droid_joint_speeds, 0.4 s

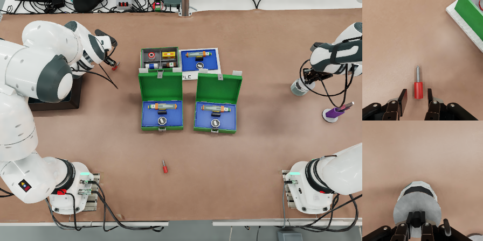R joints 25 4 -33 -146 6 150 -5, 447 -595 98, 0 0 -100, -13 -99 0, 17. L joints -44 31 30 -124 -54 157 64, 592 409 49, 21 -14 -97, -57 -82 0, 35. Camera -99 25 1034, 35 1 -94, 0 -100 -1

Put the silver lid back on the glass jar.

[-0.01, 0.15, 0.04, 0.08, 0.18, 0.04, -0.12, 1.00, 0.00, 0.00, 0.00, 0.00, 0.00, 0.00, 0.00, 0.60]
